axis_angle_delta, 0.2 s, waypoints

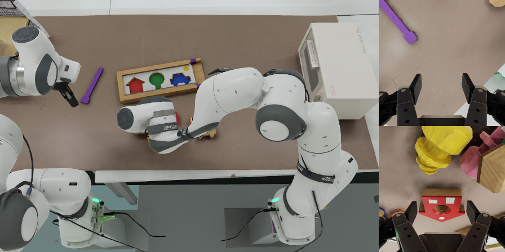R 318 74 22, 37 -33 -87, 65 76 -1, 78. L 330 411 207, 0 0 -100, -82 -58 0, 61. Camera -241 -13 1200, 42 0 -91, -1 -100 0

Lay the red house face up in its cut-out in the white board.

right position: -0.1 0.0 0.1; rotation: 0.05 -0.69 -0.73 0.6; gripper: 3.8
left position: 0.0 0.0 0.0; gripper: 6.0
